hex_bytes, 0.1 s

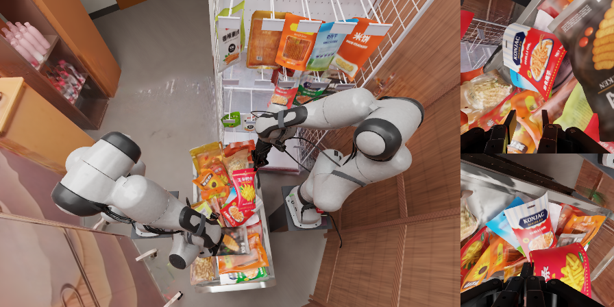R 135 1036 395, -24 78 -58, 44 -44 -78, 2. L -64 1106 157, 33 78 53, -36 63 -69, 35. Camera 1275, 1 91 42, 100 -1 0

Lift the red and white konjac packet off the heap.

8447DB7938518237CAFBA7FB7FD80B7FF7F57F89C5
